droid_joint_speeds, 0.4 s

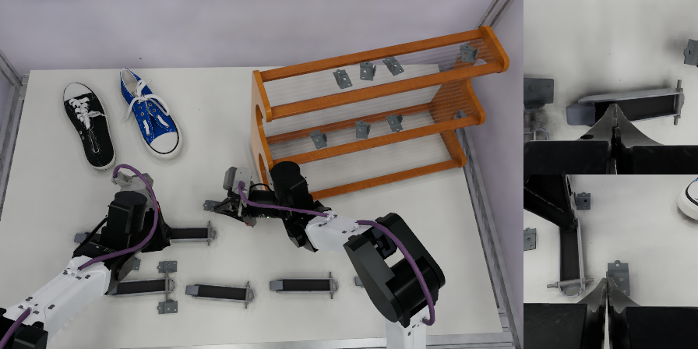R joints 31 117 58 37 -46 -17, 356 47 62, 17 95 -26, 98 -18 -1, 2. L joints -21 87 38 1 3 -28, 320 159 33, 61 -29 -74, -1 -93 36, 0. Camera 7 2 1003, 41 -5 -91, -4 -100 4

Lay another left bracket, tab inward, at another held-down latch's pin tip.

[0.02, 0.16, -0.02, 0.19, 0.02, 0.01, 1.00, 0.00, 0.00, 0.01, -0.01, 0.00, 0.00, 1.00]
